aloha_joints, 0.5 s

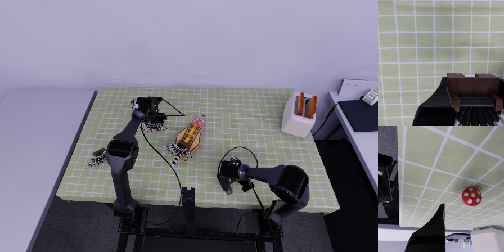R joints 54 91 -41 -30 66 -40, 181 -218 53, 21 -51 -83, 93 38 0, 90. L joints -7 112 -95 0 59 -5, 456 237 119, 27 -3 -96, -6 -100 1, 63. Camera -195 18 1016, 57 4 -82, 3 -100 -2
[-0.130, 1.954, -1.661, 0.005, 1.036, -0.085, 0.63, 0.946, 1.587, -0.715, -0.518, 1.155, -0.690, 0.91]

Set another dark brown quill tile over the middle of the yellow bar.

[-0.326, 1.917, -1.660, 0.032, 1.086, -0.133, 0.22, 0.946, 1.587, -0.715, -0.518, 1.155, -0.690, 0.91]
